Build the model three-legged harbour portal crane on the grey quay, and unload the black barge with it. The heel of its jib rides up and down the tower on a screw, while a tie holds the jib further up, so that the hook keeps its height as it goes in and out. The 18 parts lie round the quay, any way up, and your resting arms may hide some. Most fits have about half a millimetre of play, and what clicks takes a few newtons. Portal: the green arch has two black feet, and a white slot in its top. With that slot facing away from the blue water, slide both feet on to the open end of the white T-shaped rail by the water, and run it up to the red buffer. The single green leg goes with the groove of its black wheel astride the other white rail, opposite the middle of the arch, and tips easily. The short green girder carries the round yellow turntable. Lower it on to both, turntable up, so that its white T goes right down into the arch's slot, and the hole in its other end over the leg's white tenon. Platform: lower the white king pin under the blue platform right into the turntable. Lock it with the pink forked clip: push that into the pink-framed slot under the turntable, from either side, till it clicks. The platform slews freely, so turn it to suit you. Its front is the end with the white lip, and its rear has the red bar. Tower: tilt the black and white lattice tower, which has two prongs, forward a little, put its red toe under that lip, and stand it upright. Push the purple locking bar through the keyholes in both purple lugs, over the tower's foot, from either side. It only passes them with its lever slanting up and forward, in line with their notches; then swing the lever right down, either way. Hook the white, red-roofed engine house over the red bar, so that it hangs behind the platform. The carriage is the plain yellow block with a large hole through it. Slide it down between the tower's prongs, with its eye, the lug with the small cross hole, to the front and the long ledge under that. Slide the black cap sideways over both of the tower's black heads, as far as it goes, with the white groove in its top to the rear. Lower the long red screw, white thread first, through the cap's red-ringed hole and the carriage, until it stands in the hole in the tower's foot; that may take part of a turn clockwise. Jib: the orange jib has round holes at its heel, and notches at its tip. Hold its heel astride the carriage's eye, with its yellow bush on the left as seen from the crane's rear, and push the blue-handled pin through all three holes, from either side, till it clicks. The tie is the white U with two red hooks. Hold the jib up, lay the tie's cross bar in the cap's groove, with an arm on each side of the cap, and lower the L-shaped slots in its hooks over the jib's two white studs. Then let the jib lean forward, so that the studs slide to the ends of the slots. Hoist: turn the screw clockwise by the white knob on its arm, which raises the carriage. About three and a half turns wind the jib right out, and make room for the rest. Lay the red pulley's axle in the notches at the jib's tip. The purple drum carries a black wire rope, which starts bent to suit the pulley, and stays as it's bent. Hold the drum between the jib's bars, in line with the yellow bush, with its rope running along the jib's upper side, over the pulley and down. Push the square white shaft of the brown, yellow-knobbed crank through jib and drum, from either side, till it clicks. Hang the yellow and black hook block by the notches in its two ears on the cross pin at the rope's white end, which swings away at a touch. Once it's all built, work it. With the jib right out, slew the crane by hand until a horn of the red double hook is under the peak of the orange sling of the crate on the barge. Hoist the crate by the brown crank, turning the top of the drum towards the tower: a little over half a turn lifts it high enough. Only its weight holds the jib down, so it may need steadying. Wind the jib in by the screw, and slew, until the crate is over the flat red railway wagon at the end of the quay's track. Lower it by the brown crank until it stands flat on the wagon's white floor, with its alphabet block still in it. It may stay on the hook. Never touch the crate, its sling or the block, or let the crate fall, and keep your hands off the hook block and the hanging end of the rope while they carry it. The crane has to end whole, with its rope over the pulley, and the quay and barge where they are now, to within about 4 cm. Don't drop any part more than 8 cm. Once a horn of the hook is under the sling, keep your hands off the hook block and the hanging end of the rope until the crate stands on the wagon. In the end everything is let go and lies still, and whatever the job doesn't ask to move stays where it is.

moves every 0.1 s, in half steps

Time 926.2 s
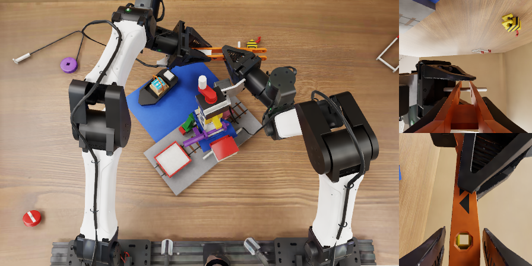C572 R511686369434504575491400498036 L502688368591541497504497600027

hold
hold
hold
R502500500502500500464
R500500500502500500464
R500500500502500500479
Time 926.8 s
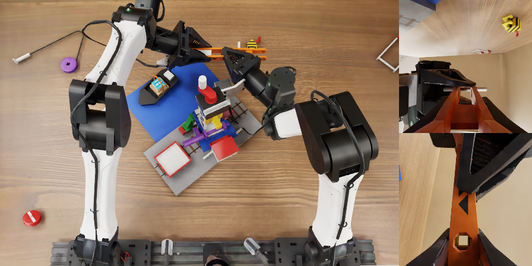C572 R510686369434504575491400497022 L502688368591541497504497600027

R500500500502500500479
R502500500502500500479
hold
hold
hold
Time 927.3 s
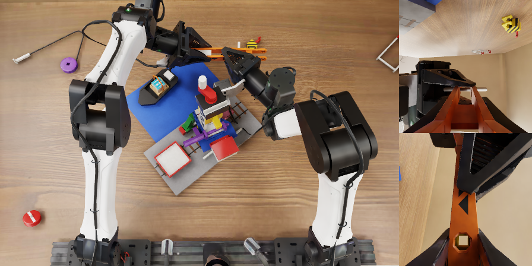C572 R510686369434504575491400497022 L501688368591541497505497600027

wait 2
L500496500500500498514
L500498500500500498510
L500498498498500498508
hold
R498496498
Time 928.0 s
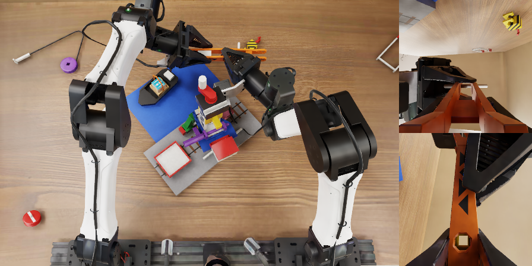C572 R510687369434504575491400497022 L502688368592540497505497600037

R498496498
R500496500
hold
R500496500
R498496500
hold
R500496500
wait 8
L490498501
L482494501
L468484506
L463478511510500501500
R502498502 L465478514512502499500
